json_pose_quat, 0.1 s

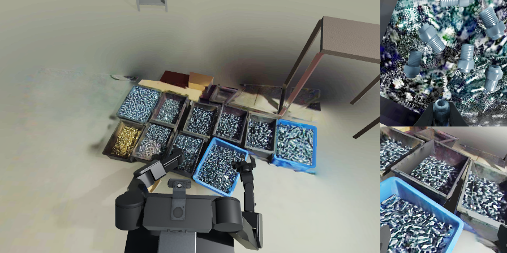R 423 -378 336, 93 -1 -36, 9 -96 27, 99. L 460 59 154, 8 3 -100, 29 -96 -1, 14. Camera -160 -41 1577, 55 1 -84, 4 -100 1
{"right": {"position": [0.423, -0.378, 0.336], "rotation": [0.086, 0.815, 0.117, 0.560], "gripper": 0.099}, "left": {"position": [0.460, 0.059, 0.154], "rotation": [0.009, -0.988, -0.145, -0.044], "gripper": 0.014}}

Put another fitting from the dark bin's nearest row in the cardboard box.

{"left": {"position": [0.440, 0.100, 0.180], "rotation": [0.002, -0.994, -0.089, -0.058], "gripper": 0.000}}
